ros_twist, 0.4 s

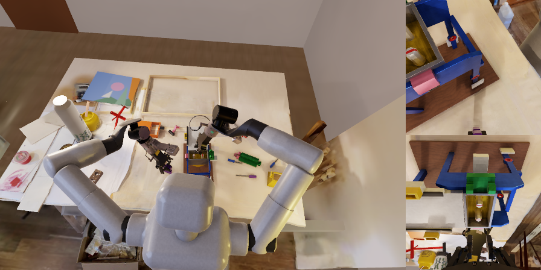R 381 -1 216, -4 38 -92, -99 -11 0, 21. L 353 137 63, -18 -46 -87, -93 37 0, 14. Camera -195 -36 1152, 57 1 -82, 6 -100 3

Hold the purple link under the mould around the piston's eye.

right_twist: {linear: {x: 0.000, y: 0.000, z: 0.000}, angular: {x: 0.00, y: 0.00, z: 0.00}}
right_gripper: {position: 0.022}
left_twist: {linear: {x: -0.001, y: -0.001, z: -0.013}, angular: {x: 0.00, y: 0.00, z: 0.00}}
left_gripper: {position: 0.000}
